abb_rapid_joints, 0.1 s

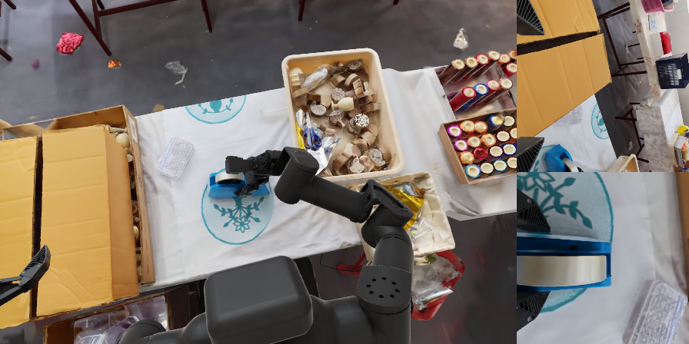R joints -39 -31 55 -113 -1 62 57, 411 12 61, 2 51 -86, 100 -7 -2, 67. L joints 64 47 120 -137 83 74 -42, 266 441 450, 77 -28 -58, -37 -93 -4, 108. Camera 142 -19 1119, 26 -4 -96, -16 -99 0
T_ROB_R: MoveAbsJ [-39.0,-31.1,55.4,-112.6,-1.1,62.2,56.6], vmax, fine, tool0;
T_ROB_R: g_MoveTo 66.9;
T_ROB_L: MoveAbsJ [63.9,47.2,120.3,-136.8,82.7,74.0,-41.7], vmax, fine, tool0;
T_ROB_L: g_MoveTo 108.0;

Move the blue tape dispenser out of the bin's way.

T_ROB_R: MoveAbsJ [-39.5,-31.3,54.8,-113.2,-1.3,62.0,56.8], vmax, fine, tool0;
T_ROB_R: g_MoveTo 25.6;
